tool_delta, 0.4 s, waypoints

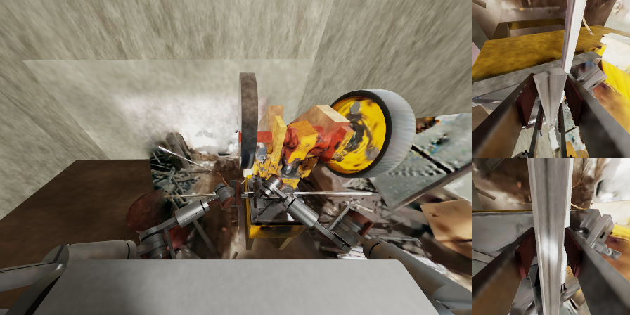R 127 814 491, -4 88 46, -1 -47 89, 30. L 44 814 491, 43 83 36, 0 -40 92, 30. Base. Camera 886, 0 68 74, 100 0 0

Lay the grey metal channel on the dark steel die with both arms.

R481502500500501499485 L483501508499501499485 B500500500
